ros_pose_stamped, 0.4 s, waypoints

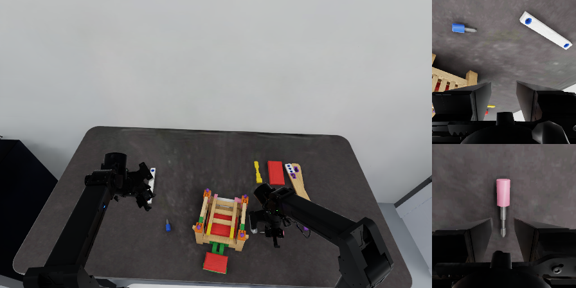R 268 -168 33, 0 -8 -100, -100 2 0, 28. L 336 276 166, 38 -35 -86, 79 61 10, 32. Camera -55 41 886, 66 1 -75, 4 -100 2
right_pose: {position: {x: 0.2685, y: -0.1684, z: 0.0331}, orientation: {x: 0.698, y: -0.715, z: 0.028, w: 0.031}}
right_gripper: {position: 0.0281}
left_pose: {position: {x: 0.3358, y: 0.2762, z: 0.1661}, orientation: {x: 0.435, y: 0.860, z: -0.072, w: 0.257}}
left_gripper: {position: 0.0320}

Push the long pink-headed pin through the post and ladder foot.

right_pose: {position: {x: 0.2721, y: -0.1725, z: 0.0138}, orientation: {x: 0.697, y: -0.716, z: 0.033, w: 0.032}}
right_gripper: {position: 0.0276}
left_pose: {position: {x: 0.3358, y: 0.2762, z: 0.1658}, orientation: {x: 0.435, y: 0.860, z: -0.072, w: 0.257}}
left_gripper: {position: 0.0332}
